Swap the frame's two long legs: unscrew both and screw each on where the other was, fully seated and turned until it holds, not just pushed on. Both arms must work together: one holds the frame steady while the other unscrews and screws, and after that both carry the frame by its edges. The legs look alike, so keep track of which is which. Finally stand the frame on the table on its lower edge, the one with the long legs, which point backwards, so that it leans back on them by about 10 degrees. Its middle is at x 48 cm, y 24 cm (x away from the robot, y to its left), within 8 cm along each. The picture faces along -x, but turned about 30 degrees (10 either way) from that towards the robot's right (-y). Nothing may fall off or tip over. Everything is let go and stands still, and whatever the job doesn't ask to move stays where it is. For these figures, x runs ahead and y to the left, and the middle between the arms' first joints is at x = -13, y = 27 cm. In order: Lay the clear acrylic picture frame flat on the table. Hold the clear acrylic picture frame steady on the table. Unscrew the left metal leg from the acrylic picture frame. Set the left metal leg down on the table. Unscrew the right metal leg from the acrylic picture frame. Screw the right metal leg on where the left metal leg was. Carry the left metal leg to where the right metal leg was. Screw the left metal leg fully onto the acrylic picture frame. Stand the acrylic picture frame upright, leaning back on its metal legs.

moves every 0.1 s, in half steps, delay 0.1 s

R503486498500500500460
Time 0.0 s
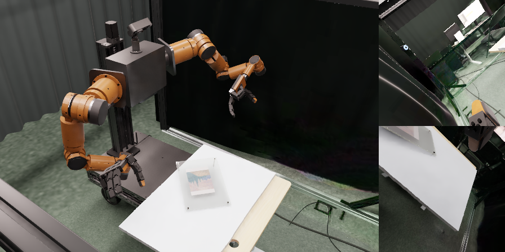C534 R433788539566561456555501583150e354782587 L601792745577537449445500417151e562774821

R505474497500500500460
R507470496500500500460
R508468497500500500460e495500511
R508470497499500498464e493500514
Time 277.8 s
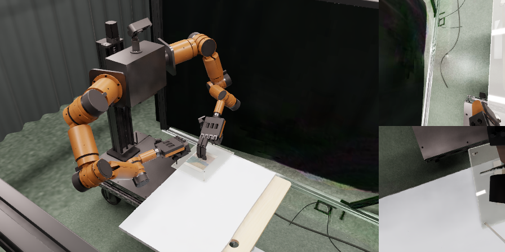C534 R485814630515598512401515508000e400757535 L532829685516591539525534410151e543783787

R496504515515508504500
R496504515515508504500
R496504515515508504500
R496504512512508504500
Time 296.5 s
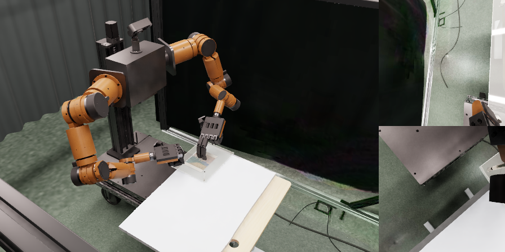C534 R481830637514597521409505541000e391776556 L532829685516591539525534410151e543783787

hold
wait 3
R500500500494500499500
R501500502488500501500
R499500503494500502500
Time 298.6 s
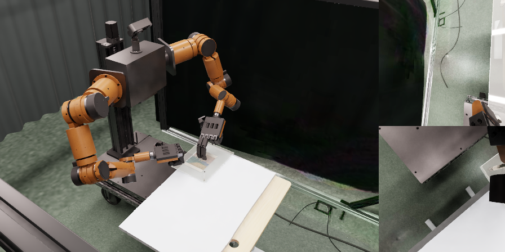C534 R481831637514597517409506541000e390777558 L532829685516591539525534410151e543783787

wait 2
R500500500
R499500503
R500502500500514500500
R501502497500528500500
R498500501503530501500
R498500501502530499500
R499500503502518499500
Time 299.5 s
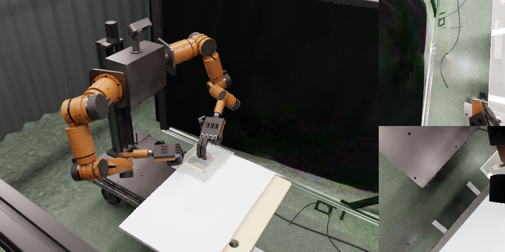C534 R481831636518598513419507558000e387781567 L532829685516591539525534410151e543783787

R501500504
hold
hold
hold
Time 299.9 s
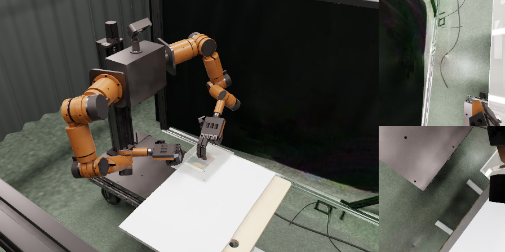C534 R481831637518597513421507561000e386782572 L532829685516591539525534410151e543783787

hold
hold
R499500498500514500500
R499500496500530500500
R498502501503534501500
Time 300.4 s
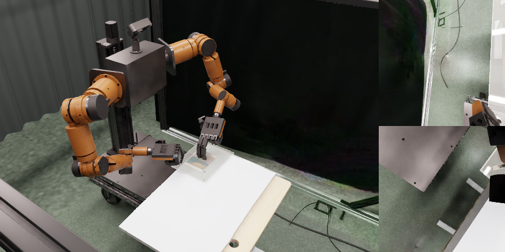C534 R481831636520597511427507568000e385783577 L532829685516591539525534410151e543783787

R498502501501532502500
R498500501500532500500
R500500500502534499500
R501502502500534500500e526490584
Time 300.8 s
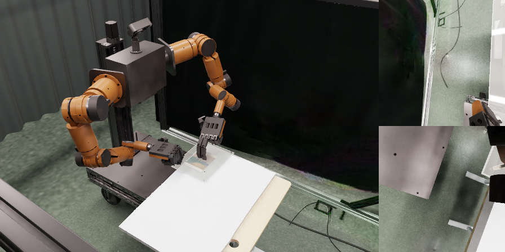C534 R481831635522597506447507585000e385785595 L532829685516591539525534410151e543783787

R499500503500532500500e535482580
R501498504500516500500
R501498504
hold
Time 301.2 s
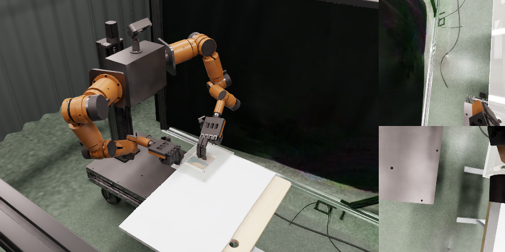C534 R481832635523597502463506593000e390782608 L532829685516591539525534410151e543783787

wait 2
R500498500
R500496500
R500496500
R500494500
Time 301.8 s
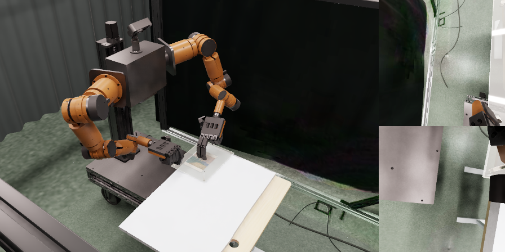C534 R481831635523597502463506593000e390782608 L532829685516591539525534410151e543783787

R500496500e518500490
Re516500492
hold
hold
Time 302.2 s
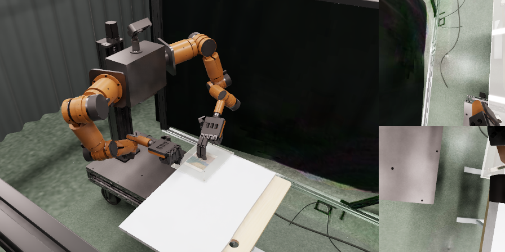C534 R481830635523597502463506593000e392782607 L532829685516591539525534410151e543783787

hold
hold
hold
R500496500500500500514
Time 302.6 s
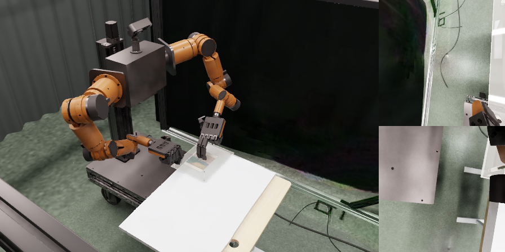C534 R481830635523597502463506593000e392782607 L532829685516591539525534410151e543783787

R500492500500500500510
R500490500500500500514
R500488500500500500508
R500488500500500500515e518500488
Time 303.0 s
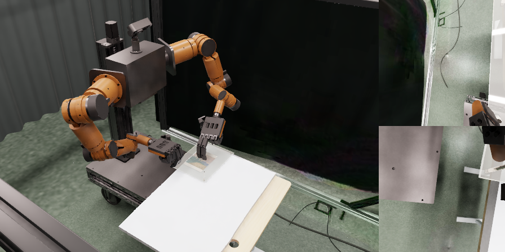C534 R481828635522597502463506593022e392783605 L532829685516591539525534410151e543783787

R500486500500500500512e521498488
R504490502502482499500
R504498502503468498500
R501502497503464498500
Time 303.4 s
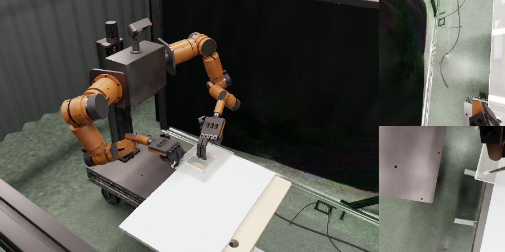C534 R481826636523597506454505589034e394783598 L532829685516591539525534410151e543783787

R501502497502464499500
R501500497502466499500
R501500497504466499500e522480408
R501500497503464501500e527472407
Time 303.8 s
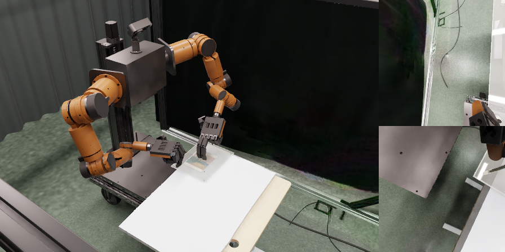C534 R481826637521597515432503573034e395782577 L532829685516591539525534410151e543783787

R501500497500464500500
R501500494502464499500
R502500496503464501500
R502500496501466502500
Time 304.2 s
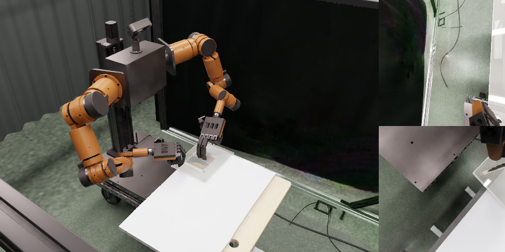C534 R481826637515596523414502550034e400775559 L532829685516591539525534410151e543783787

R502498496503466501500
R501500494503464501500
R503500493500466500500
R504500495499482498500
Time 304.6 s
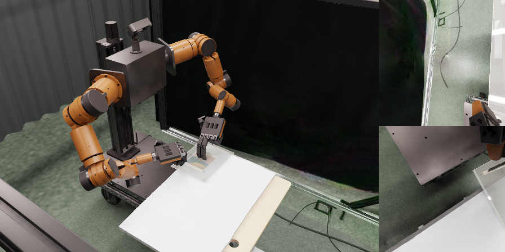C534 R481826638507595529403499524034e406765546 L532829685516591539525534410151e543783787

R504500495
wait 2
R497500499
R494500499
R496500501
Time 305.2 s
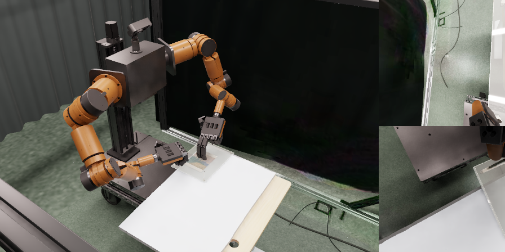C534 R481826637506596529402500520034e408762544 L532829685516591539525534410151e543783787

R498500501500500500485
R500500500500500500485
hold
hold
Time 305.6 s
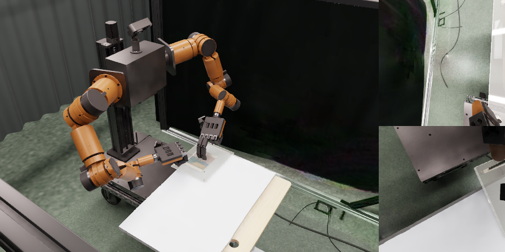C534 R481826637506596529402500520018e408762544 L532829685516591539525534410151e543783787

hold
R500502500500500500494
R500504500500500500494
R500506500
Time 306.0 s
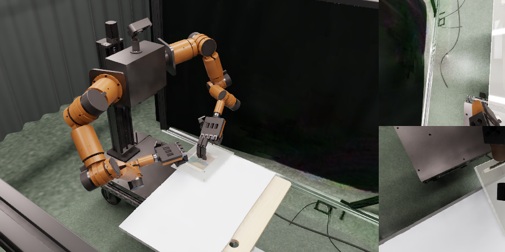C534 R481826637506596529402500520013e408762544 L532829685516591539525534410151e543783787

R498504501
R498504501
R500504500
R500504500
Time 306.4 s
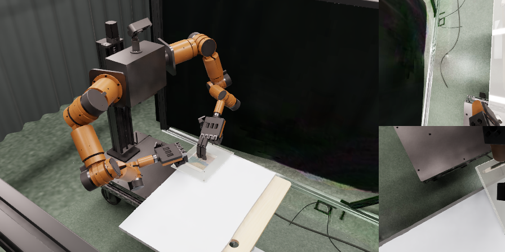C534 R481827637506596529402500520012e408762544 L532829685516591539525534410151e543783787

R500504500
R500504500500500500489
R500504500500500500489
R500504500
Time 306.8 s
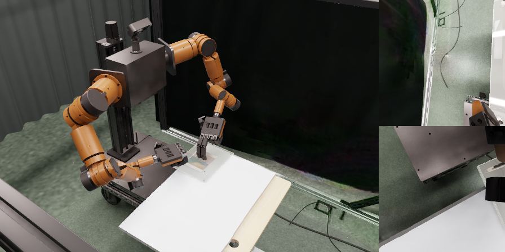C534 R481828637506595529402500520000e408763545 L532829685516591539525534410151e543783787

R500504500
hold
hold
hold
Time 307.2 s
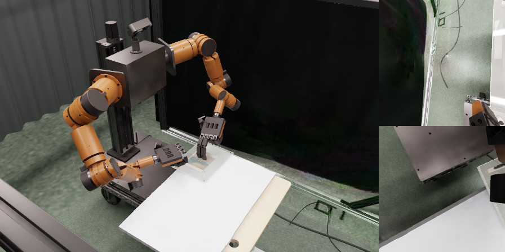C534 R481829637506595529402500520000e408763545 L532829685516591539525534410151e543783787

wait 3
R498500501
hold
R499500498500514500500
R499500498500526500500
R497502502501528502500
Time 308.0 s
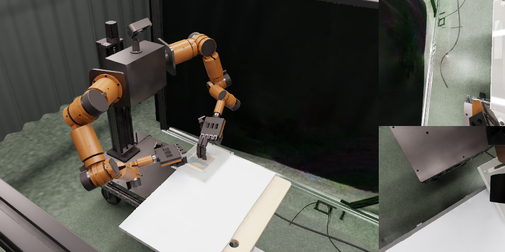C534 R481829637509596528404501527000e406766547 L532829685516591539525534410151e543783787

R497502502501528502500
R497500502503530501500
R498500504502528499500
R497502502502528499500
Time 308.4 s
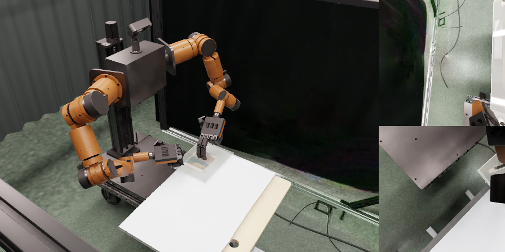C534 R481829636515596525412501548000e400774556 L532829685516591539525534410151e543783787

R497500502502528499500
R496500505501516502500
R498500504
hold
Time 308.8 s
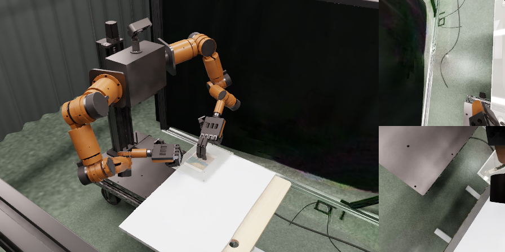C534 R480829636519595523421501561000e397779566 L532829685516591539525535410151e543783787

hold
hold
R500502500499516498500
R501502497499532498500
R498502504503534501500
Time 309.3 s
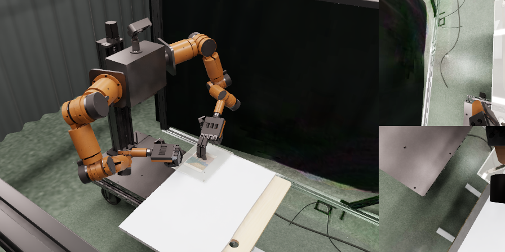C534 R481829635521595521427502568000e396780571 L532829685516591539525534410151e543783787

R498502504503534501500
R498500501500534500500
R498500501500536500500
R498500504502520499500
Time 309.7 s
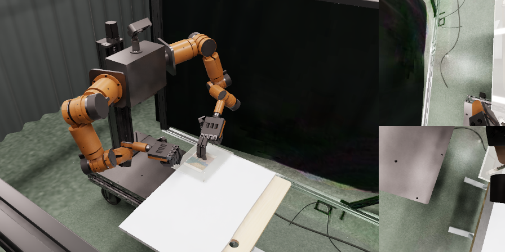C534 R481829635526595515448501585000e394784588 L532829685516591539525534410151e543783787

R499500506
hold
hold
hold
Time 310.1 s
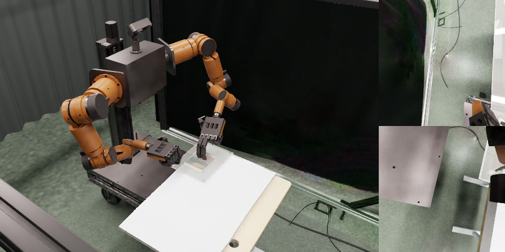C534 R480829635528595514453501588000e393784594 L532829685516591539525535410151e543783787

R498498501
R498496501
R500496500
R500496500
R500494500
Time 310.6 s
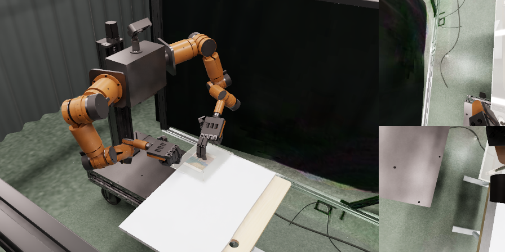C534 R480829635527595514453501588000e393784594 L532829685516591539525535410151e543783787

R500500500
R500500500
hold
hold
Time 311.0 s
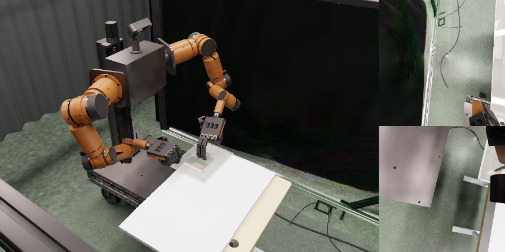C534 R480828635527595514453501588000e393784594 L532829685516591539525535410151e543783787

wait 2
R502498499500500500533
R502498499500500500533
R502494499500500500513 L502488499497502499500
R500488500 L502476499494504499500
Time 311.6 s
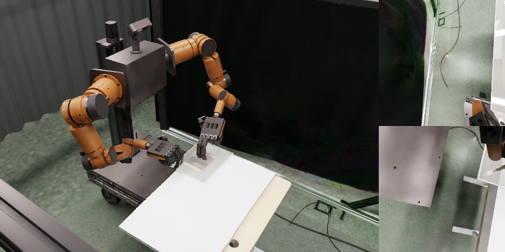C534 R480828635527595514453501588035e393784594 L532829685516591539525534409151e543783787

R500488500 L502472499494506499500
R502488499 L502472499494506499500
R502490499 L502478499
R501484497 L503488501493506500500
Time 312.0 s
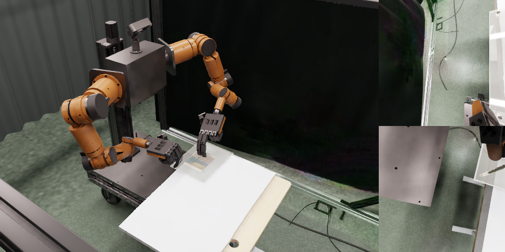C534 R480826635527595514453501588034e394784593 L532823685518592535522531407151e545783788

R501474497e518496488 L503490501488510501500
R501472497501500497500e521496488 L501492502490510500500
R503472498 L501492502490510500500
R503478498 L501494502493508500500e515494514
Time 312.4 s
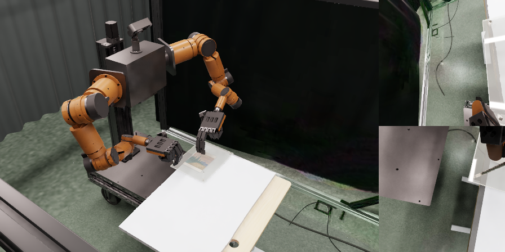C534 R480820635528595514453502588034e397783590 L533821685521595524514522403151e547782791

R503478493502500496500 L503496501493506500479e516494513
R504476488503500493500 L503498501492508498479
R507478486 L501498502493508500500
R507478486502500496500 L501498502493506500500
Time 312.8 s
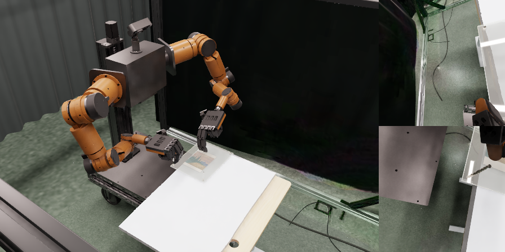C534 R481815633531594515453502588034e397783588 L533820685523596518509517402131e549782793

R505476487503500493500 L501498502494506499500
R505476487501500494500 L501498502494506499500
R505480487501500494500 L502498499493506500500
R507482486501500494500 L503500501493506500500
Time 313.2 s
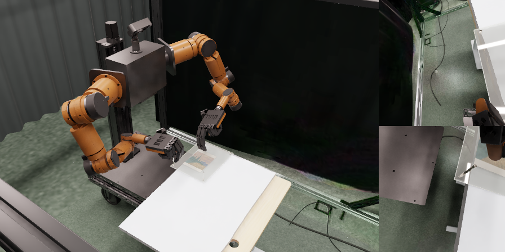C534 R482810630535592516453503588034e398782584 L534820685525596512504511401131e549782795

R509482482502500496500 L503500501493506500500
R508482480502500496500 L501500502493506500500
R508482480501500494500 L503500501493508500500
R508482480 L503500501494508499500
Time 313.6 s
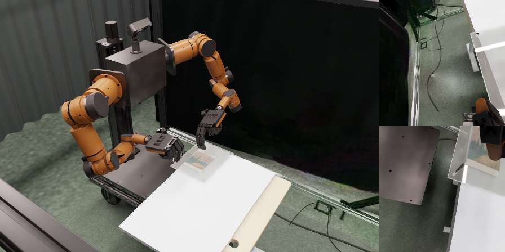C534 R484807626538591518453503588034e399782580 L534820685525597505498505400131e548782796

R508480480502500496500 L503500501493506500500
R509482482 L503500501493506500500
R508484480501500497500 L501502502494506499500
R508484480501500494500 L503502501493506500500
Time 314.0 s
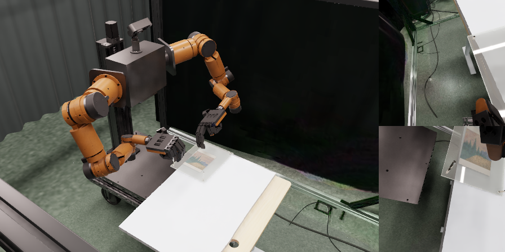C534 R486803622541589519453503588034e399781576 L535820685526596498493500400131e548782796

R510484479 L503502501493506500500
R510484479501500497500 L503502501493506500500
R510484479502500496500 L503502501493506500500
R509484477502500496500 L501502502494508499500
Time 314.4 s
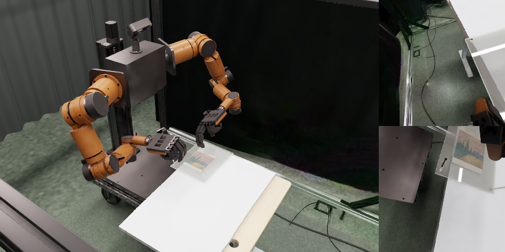C534 R488799618544588520453504588034e400780572 L535820686527596491487494401131e548782797

R508484480 L503500501494506499500
R508484480499500496500 L503500501493506500500
R510484479 L503504501493508500500
R509486477501500497500 L503504501493506500500
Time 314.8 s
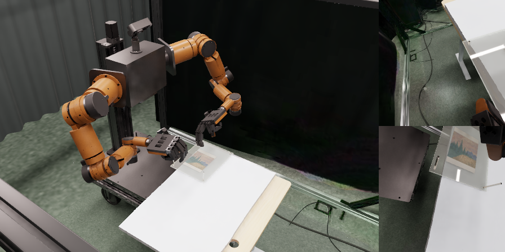C534 R490796614546586520453505588034e400778568 L536821686527595485482489402131e548782796

R509486477502500496500 L502502499493506500500
R509484477 L503502501493508500500
R510484479501502497500 L503502501493506500500
R508486480501500494500 L502502499494506499500
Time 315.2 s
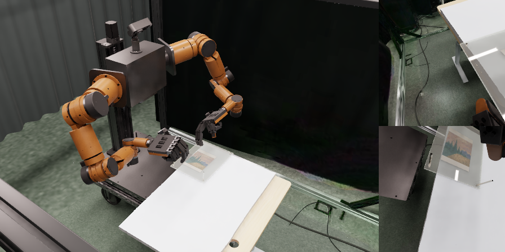C534 R491793609548585521453505588034e400777563 L536821686526594477476484404131e548782795

R508486480 L502502499494506499500
R510486476501500497500e510488479 L503504501493506500500
R510484476 L501504502493508500500
R510484479501500497500 L502502499493508500500
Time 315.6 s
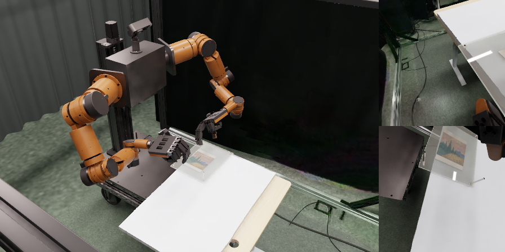C534 R493790604550583522453505588034e401775559 L537822686525592471471479407131e549782794

R510486479501502494500 L502504499493506500500
R509486477 L503504501493506500500
R508486480501500497500 L503502501494506499500
R508486480 L502508499494504499500
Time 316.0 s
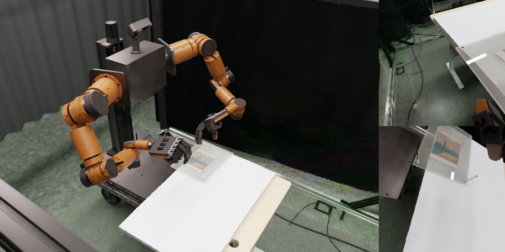C534 R495787600553582522454506588034e401773555 L537823686524590465466474410131e550781793

R509486477502500496500 L500514500496504501500
R510484476 L500516500
R509484477499500496500 L502516499497504499500
R509484477 L502516499494504499500
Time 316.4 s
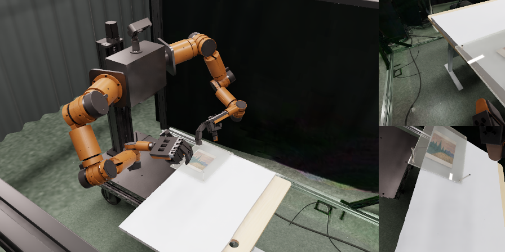C534 R497784595555580523453506588034e401771551 L537826686523589461463471412131e550781791

R509486477502500496500 L502514499
R510486479 L500514500498504501500
R510488479499500496500 L500514500
R508486480501500494500 L501512497
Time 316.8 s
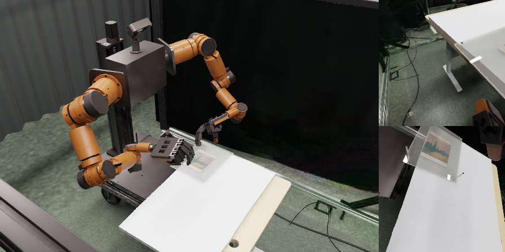C534 R499781591558578524453507588034e400768548 L538830686522588459461469413131e550781788

R507488481501500494500 L499512498
R506490484 L499512498
R507490486501500497500 L499510498
R507490486502500496500 L499510498
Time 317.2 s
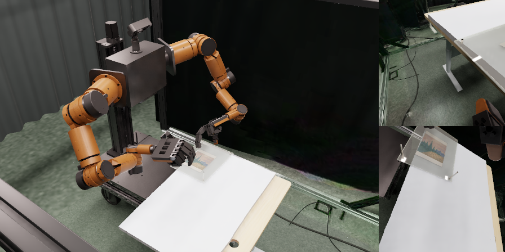C534 R501778587560576525454508588034e399767545 L538833686522588459461469413131e550780787

R505492487 L500508500
R505492489501502497500 L500506500
R503492491 L499506498
R503494491501500497500 L499506498
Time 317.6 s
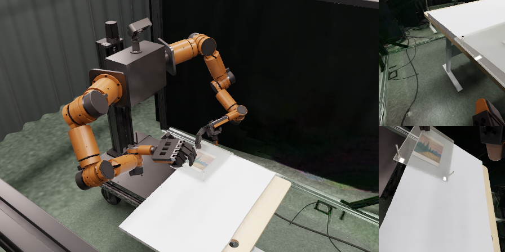C534 R502777584562574526454508589034e399766544 L537834686522588459461469413131e550780786

R504494492 L499506498
R503496493501500497500 L499504498
R501496494 L500502500
R501496494501500497500 L499502498
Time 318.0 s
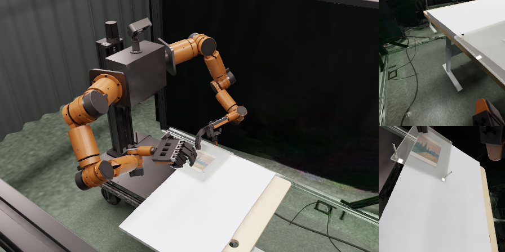C534 R503776583564573526454508589034e399765543 L537836686522588459461469413131e550780785

R504496495501500494500 L497502495
R504496495 L497500495
R502496496502500496500 L498500497
R501496494 L498502497
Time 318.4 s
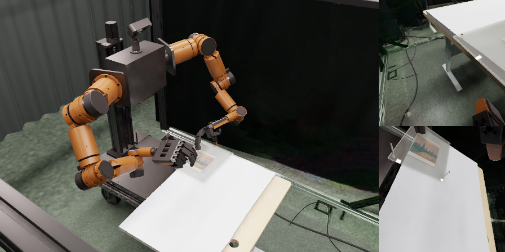C534 R503775582566570527455509589034e399765543 L537836685522588459461469413131e549780785

R501498494499500496500 L499502496
R502498496 L499500496
R501498497502500496500 L498500497
R501496497 L498502497
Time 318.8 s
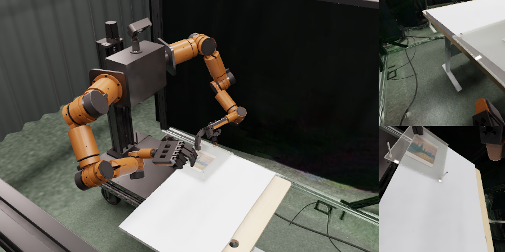C534 R503775581568567528455509589034e399765543 L536836685522588459461469413131e549780784

R502498496501500497500 L498502497
R502498496501500494500 L498500497
R502498496 L498500497
R502498496501500497500 L498502497
